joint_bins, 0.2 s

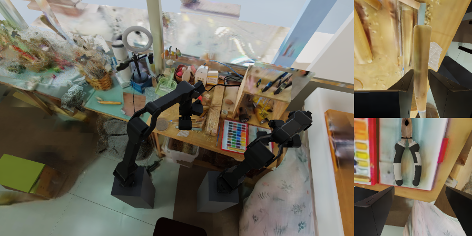R joints -50 96 71 -66 0 -49, 187 -455 172, 0 1 -100, -2 -100 -1, 69. L joints -41 119 102 -74 0 47, 302 -28 177, -1 0 -100, -100 -4 1, 16. Camera -196 -16 1039, 50 3 -86, 6 -100 0

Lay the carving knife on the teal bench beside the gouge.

128 128 128 128 128 128 205 128 127 128 128 128 128 0
